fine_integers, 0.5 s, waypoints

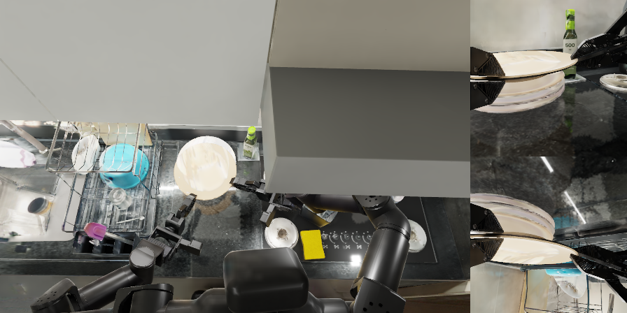R 481 41 105, 39 86 -33, 14 31 94, 6. L 417 202 104, 86 -38 -34, -31 14 -94, 6. Camera 36 54 1279, 43 -1 -90, -1 -100 1
48133,4097,10462,5031,23277,16427,613,41747,20170,10439,-11738,18067,-12649,598

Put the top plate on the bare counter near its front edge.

27752,1150,8818,5017,23367,16433,0,21411,17148,8847,-11753,18121,-12678,0
